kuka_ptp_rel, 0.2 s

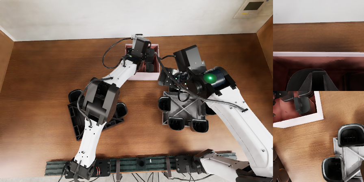R joints 22 83 79 -57 3 36, 331 -130 241, 44 12 -89, -20 -95 -23, 95. L joints -28 142 111 -10 -21 -16, 603 3 91, 80 -1 -60, -3 -100 -1, 11. Camera 66 22 794, 37 -1 -93, -4 -100 -1

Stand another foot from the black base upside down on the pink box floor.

R: GRIP(95.4)
L: PTP_REL {A1 0.16, A2 0.07, A3 0.35, A4 -0.41, A5 0.21, A6 -0.03}
L: GRIP(0.0)
